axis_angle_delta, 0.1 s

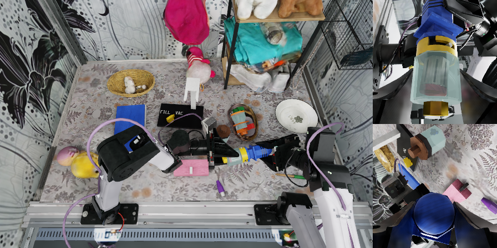R 183 -222 156, 63 36 -69, -67 -20 -72, 45. L 163 -129 152, -1 -100 8, 3 8 100, 49. Camera -117 6 852, 50 3 -86, 1 -100 -3

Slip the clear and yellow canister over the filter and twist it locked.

right position: 0.5 -0.2 0.1; rotation: -0.79 -0.57 -0.21 1.4; gripper: 5.6
left position: 0.4 0.0 0.3; rotation: -0.43 -0.13 0.89 1.5; gripper: 0.6
